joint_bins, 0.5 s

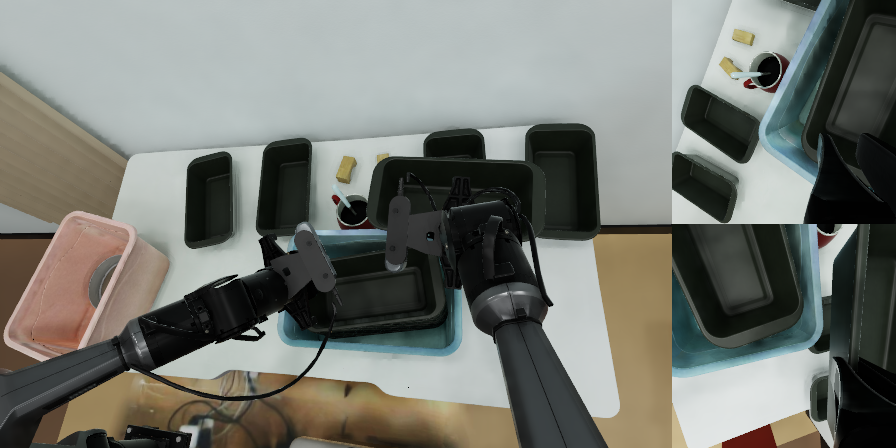R joints 11 91 -62 4 42 -79, 361 -214 282, 32 14 -94, 94 -10 31, 7. L joints -51 104 -72 25 40 -2, 308 0 266, 44 -16 -88, -83 -44 -33, 23. Camera 145 -218 880, 35 27 -90, 7 -96 -26

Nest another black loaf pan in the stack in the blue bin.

152 119 145 121 120 144 0 161 131 120 129 136 113 60
